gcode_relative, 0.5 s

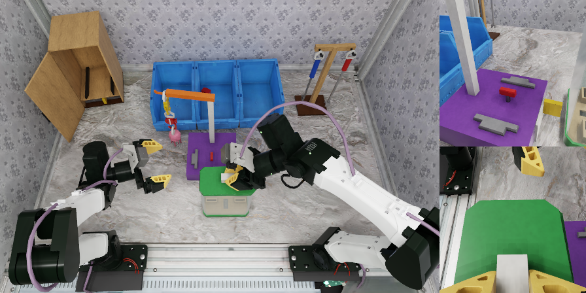R 160 -28 229, -4 79 -61, 100 1 -5, 18. L 242 159 153, 34 -93 -14, -94 -34 -3, 93. Camera -153 -5 943, 49 0 -87, 0 -100 0

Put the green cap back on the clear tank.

T1 G91 G1 X-0.7 Y0.4 Z0.4 A0.0 B0.1 C0.3 S12.3
T2 G91 G1 X-33.0 Y-32.9 Z15.2 A-1.0 B-2.3 C-9.9 S93.7
